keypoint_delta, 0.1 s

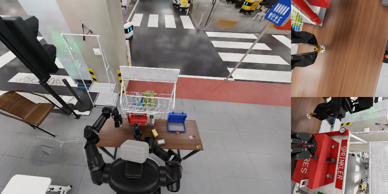R -97 1119 508, -24 37 90, 97 0 26, 0. L -288 1231 566, 0 100 0, -98 0 -18, 15. Camera 1357, 1 79 62, 100 -1 0

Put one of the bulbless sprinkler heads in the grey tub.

R513502496464502490542506507 L508498492520501501490500494
